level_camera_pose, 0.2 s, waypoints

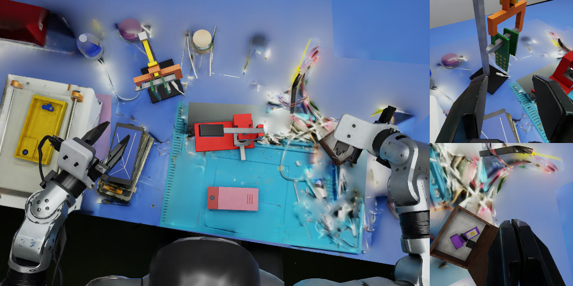R 281 753 147, -27 83 49, 36 -39 85, 0. L -176 668 110, 54 32 78, 83 -1 -56, 40. Camera 873, 1 99 14, 100 -1 0
R570688287473583549536461585000 L456667278554532578583499444040

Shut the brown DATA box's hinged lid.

R575687288473581552549465580000 L456667278554531578583500444040
